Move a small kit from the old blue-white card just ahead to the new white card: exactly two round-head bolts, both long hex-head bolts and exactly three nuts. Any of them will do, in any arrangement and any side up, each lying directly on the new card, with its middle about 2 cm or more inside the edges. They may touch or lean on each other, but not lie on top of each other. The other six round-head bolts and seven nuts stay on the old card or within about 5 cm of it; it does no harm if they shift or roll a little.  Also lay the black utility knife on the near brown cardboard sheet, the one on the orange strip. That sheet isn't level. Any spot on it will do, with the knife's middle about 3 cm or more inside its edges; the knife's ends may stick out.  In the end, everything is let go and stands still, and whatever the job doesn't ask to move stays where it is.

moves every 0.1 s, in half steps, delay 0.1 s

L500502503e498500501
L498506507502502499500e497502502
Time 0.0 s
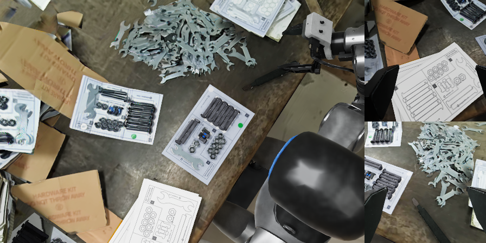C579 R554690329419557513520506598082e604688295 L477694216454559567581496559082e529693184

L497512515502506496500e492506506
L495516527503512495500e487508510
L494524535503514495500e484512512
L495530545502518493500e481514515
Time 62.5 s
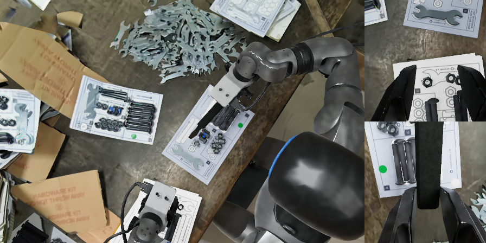C579 R524721307479594474423501564023e576677321 L487718249525581552591498459044e503681189

R470512468506480495490e447498504
R483508478505488496490e466498502
R493506488503494498490e482500499
R495502494
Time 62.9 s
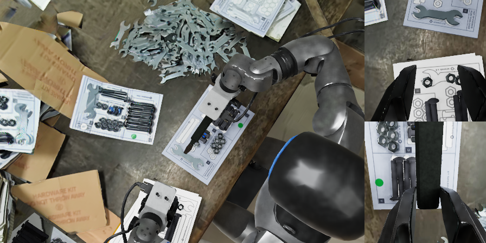C579 R520723303484596476418501558023e569677322 L487718249525581552591498459044e503681189

R495500497
R493498495
R493496495
R493496495
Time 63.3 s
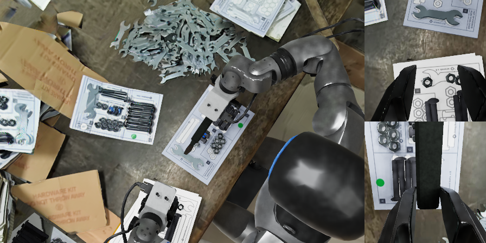C579 R520723303485596476419501558023e568677322 L487718249525581552591498459044e503681189

R493496495
R493496495
R493496495
R495498497
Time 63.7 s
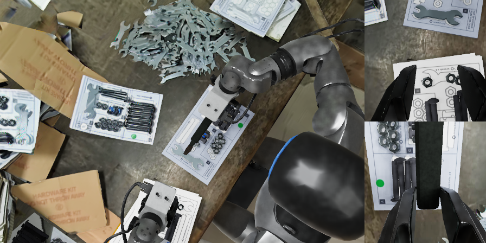C579 R520723303484596476418501558023e568677322 L487718249525581552591498459044e503681189

R496498498
R496498498
R496498498
R496498498
R496498498
R496498498
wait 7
L502500506502500499500e500504503
L507500525505500496500e492516516
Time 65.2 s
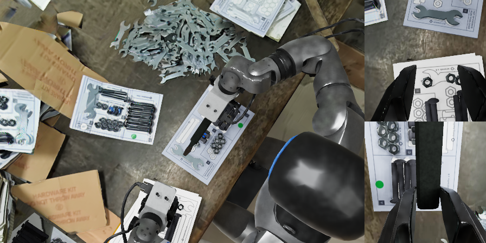C579 R520723302484596476418501557023e568677322 L487718249525581552591498459044e502682190

L516500553508502494500e483528534
L529498576508504491500e474536554
L543494591505510491500e466536573
L554488595501514492500e464530587
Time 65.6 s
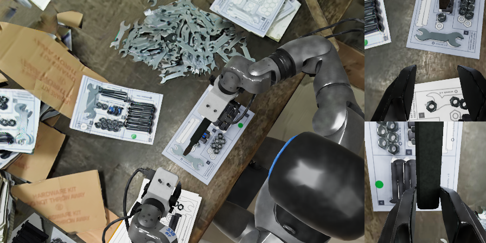C579 R520723302484596476418501557023e568677322 L493715265532575558589498454044e498686200

L561484590498518497500e463518592
L561486574494520502500e468506589
L551490554492518506500e477498574
L535494531494512505500e486496550
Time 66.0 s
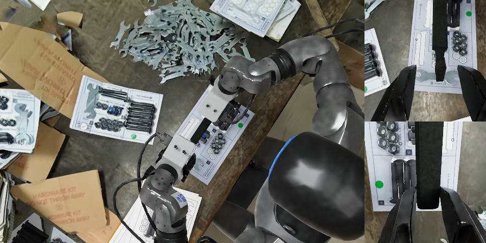C579 R520723302484596476418501557023e568677322 L501712278537576553583498445044e493689212

L517500512495506504500e495498522
L507502502
hold
hold
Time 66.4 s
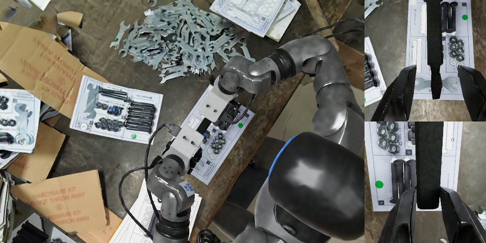C579 R520723302484596476418501557023e568677322 L503712279537578551582498443044e492688216

L502498503
hold
hold
hold
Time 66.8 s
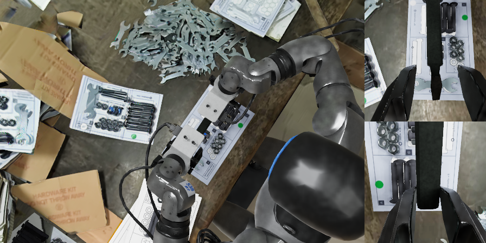C579 R520723302484596476418500557023e568677322 L503712279537578551582498443044e492689217

hold
L502510506
L505522509501496502500
L505526509
L506528511
L508526514
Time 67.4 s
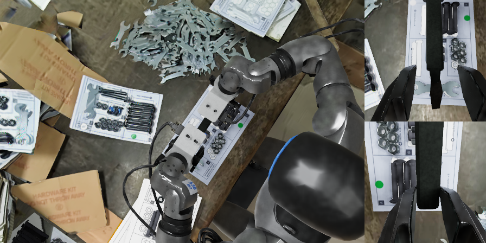C579 R520723302484596476418501557023e568677322 L505715281536577552583500444044e494691218

L510528513
L509526511
L506520508
L505516506
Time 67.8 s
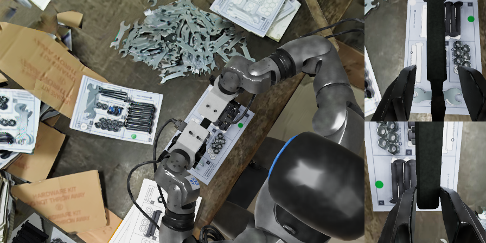C579 R520723302484596476418500557022e568677322 L506719283536578552583500444044e495692219

L503510500499500498460
L503506500499500498460
L502504499499500498471
L502504499499500498481
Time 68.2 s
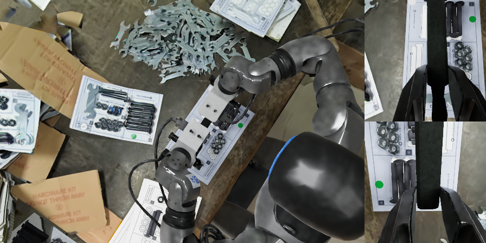C579 R520723302484596476418501557022e568677322 L506719284536578552583500444020e495693219

L502504499499500498481
L502504499499500498481
R500500500500500500522 L502504499
R500500500500500500522 L502504499
R502500499500500500519
hold
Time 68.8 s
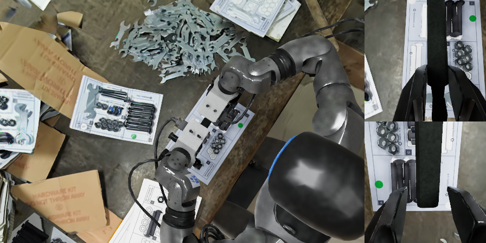C579 R519723302484596476418500557043e568677322 L506720284536578552583499444020e495693219

hold
hold
hold
R506492508494500502500 L497494492
R511484514489500506500 L490488485
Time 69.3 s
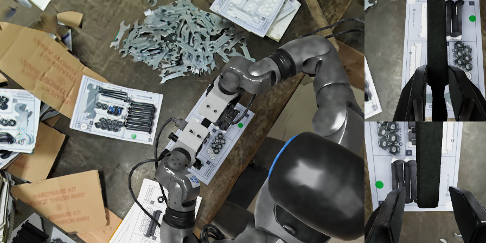C579 R520723302483596476418500557044e569677322 L506720283536578552583499444020e495693219

R509476518485500510500 L487482480
R507474515484500512500 L489480483
R502480509489500509500 L494486489
R525460516481500515500 L474466470
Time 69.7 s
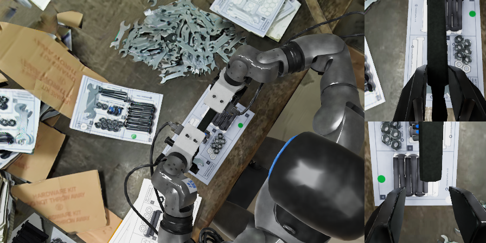C579 R522720305479593469418500557044e577674322 L504718281535578552583499445020e494690215

R551440523472500519500 L449446446
R540446522478500517500 L455454456
R501458507489496519500 L483472485
R487480500496496511500 L501490502
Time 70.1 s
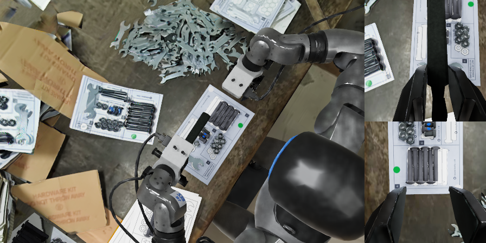C579 R529713308472587459418501558044e586671321 L498711274535578552583499444020e492687210

R497492500 L497496500
L497496500
L497496500
L497498500
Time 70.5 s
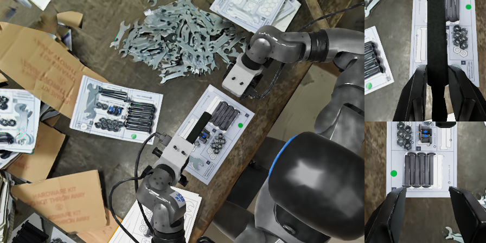C579 R528712308471586458418500557044e586671321 L498711274536578552583499444020e492687211

L497498500
L497498500
L497498500
L497498500
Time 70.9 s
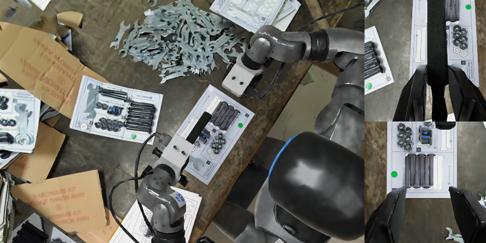C579 R528712308471586457418500557044e586671321 L498711274536578552583499444020e492687211

L497498500
hold
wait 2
L492498503503496500490e502502499
L474494515511486501490e504508499
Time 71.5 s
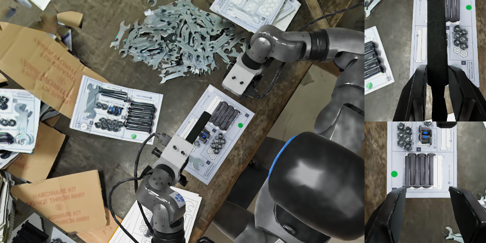C579 R528712308471586457418500557044e586671321 L497711274535577553583499445020e493687210

L449488530522470503490e510516500
L417484540532454502490e516526500
L385480535540438502490e523532500
L355482520544424501490e529536498
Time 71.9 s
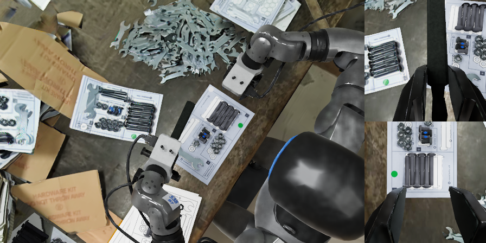C579 R528712308471586457418500557044e586671321 L485709280521568571594506467020e496691210

L333490489544410501490e535538496
L322504455540400499490e539538495
L322524413535394496490e543538494
L337544377528392493490e543534494
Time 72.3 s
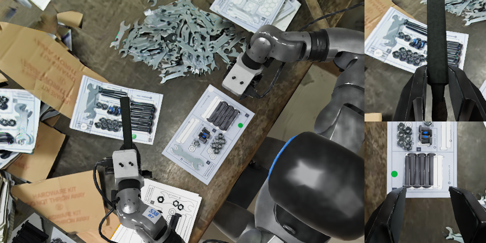C579 R528712308471586457418500557044e586671321 L457712274475549583597505526020e502698210

L364564350518396491490e545530493
L398572341510404490490e541524493
L432570350505418491490e535520493
L461558376502436493490e529514495
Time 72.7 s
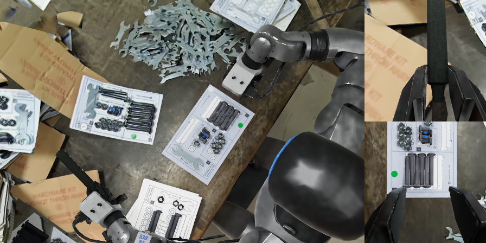C579 R528712308471586457418500557044e586671321 L437726247435548558564494576020e509703209

L481536418502460496490e519508495
L492512463500482500490e508502497
L497500492
L499496506
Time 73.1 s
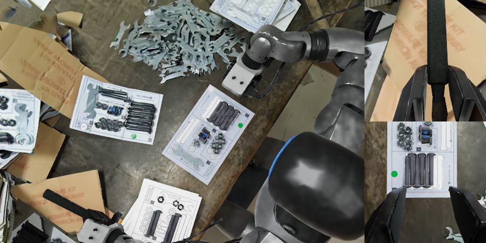C579 R528712308471586457418500557044e586671321 L435731236426550545548492587020e512704208

L501494507
L501494507
L501494507
L501494507
L501494507
L501494507
L501494507
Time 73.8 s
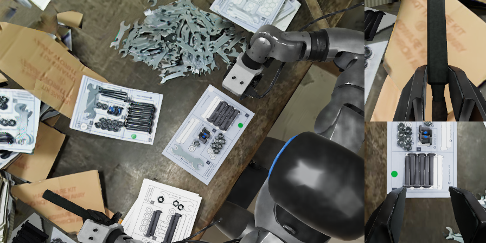C579 R528712308471586457418500557044e586671321 L435731236426550545549493587020e512704208

L501496504
L500498503
hold
hold
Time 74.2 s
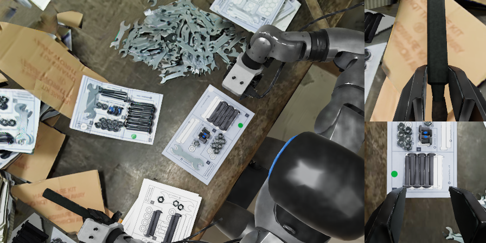C579 R528712308471586457418500557044e586671321 L435731236426549546549493587020e512704208

L501500502
L500504500
L500506500
L500510500
L501512502
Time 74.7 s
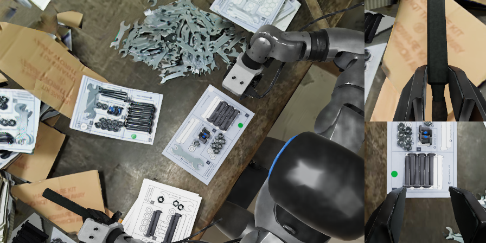C579 R528712308471586457418500557044e586671321 L435731236426549546549493587020e512704208

L501510502
L502510503
L500508503
L500510503
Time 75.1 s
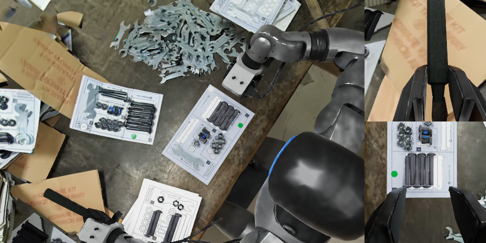C579 R528712308471586457418500557044e586671321 L435733236426549546549493587020e512704208

L501510502
L500508503
L501506504
L501508504
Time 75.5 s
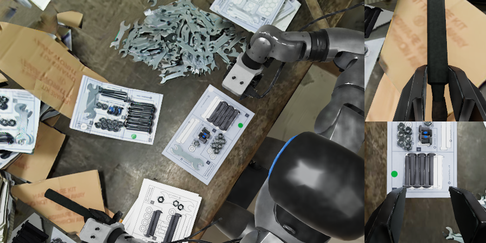C579 R528712308471586457418500557044e586671321 L435734236426549546549493587020e513704208

L499506506
L500508503
L500508503
L501508504
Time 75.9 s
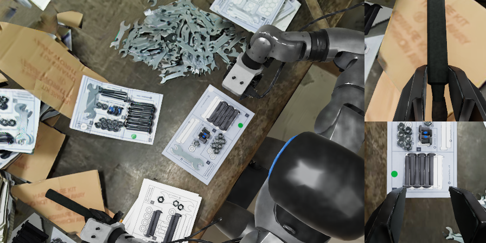C579 R528712308471586457418500557044e586671321 L435735236426549546549493587020e513704209

L499510506
L499510506
L502512506
L500500500500500500490
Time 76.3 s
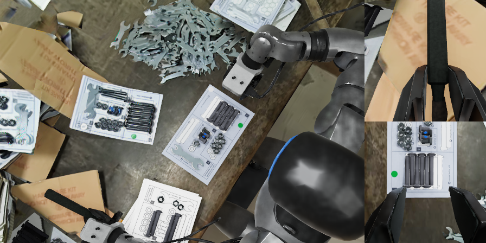C579 R528712308471586457418500557044e586671321 L434736236425547546549494587020e512704209

hold
hold
hold
L500502500500500500515
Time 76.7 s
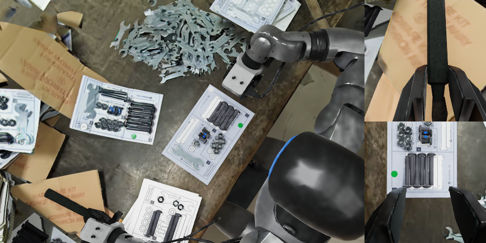C579 R528712308471586457418500557044e586671321 L434736236425548546549493587021e512704209

L500502500500500500515
L500502500500500500513
L501504502
L501504502
